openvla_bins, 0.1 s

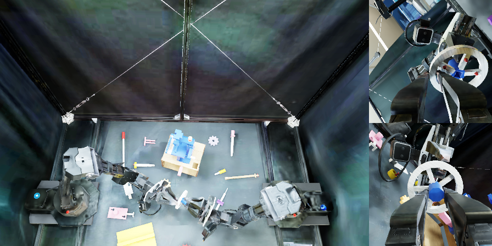R 5 325 1080, -94 -34 5, 26 -80 -54, 19. L -33 318 1051, 85 45 -27, 36 -14 92, 11. Camera 1231, 3 -45 -89

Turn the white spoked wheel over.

128 128 128 128 128 128 41 124 126 129 129 128 128 102
